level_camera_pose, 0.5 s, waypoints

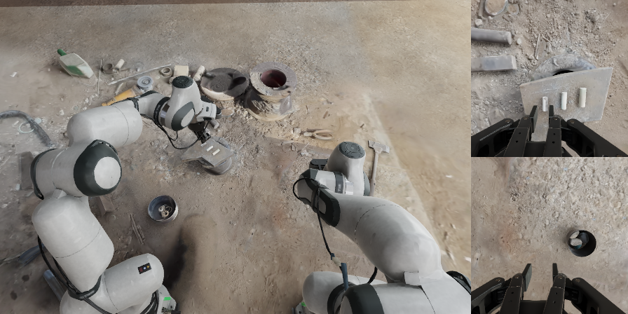R 290 999 418, -3 100 -3, 100 3 -4, 36. L -166 1007 728, 6 100 6, 66 0 -75, 22. Camera 1170, -2 85 53, 100 2 0
R573750354497600497600503496036 L459752432506600506566500425022

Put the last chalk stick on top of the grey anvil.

R572749354497600497600503496038 L451737426506600505566500425062
